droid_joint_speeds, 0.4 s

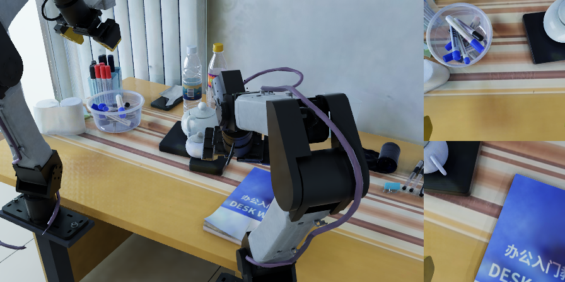R joints 42 64 42 -31 14 17, 246 -93 132, 60 21 -77, 34 -94 0, 94. L joints 12 76 98 -82 6 12, 276 301 315, 50 0 -86, -2 -100 -2, 94. Camera -480 -401 639, 76 39 -51, 46 -89 1

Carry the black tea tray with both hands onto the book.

[0.41, 0.78, -0.36, 1.33, 0.26, 0.00, 0.00, 0.00, 0.00, 0.00, 0.00, 0.00, 0.00, 0.00]
